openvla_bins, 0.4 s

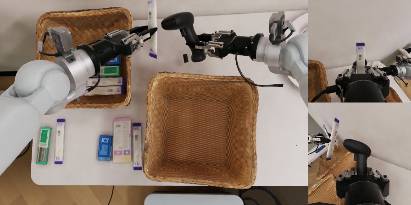R 110 -178 752, -82 -21 53, 53 -63 57, 35. L -10 -184 652, 73 -50 47, 67 35 -65, 28. Camera 905, -10 -15 -98

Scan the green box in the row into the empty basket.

128 128 128 128 128 128 0 130 126 130 128 128 128 68
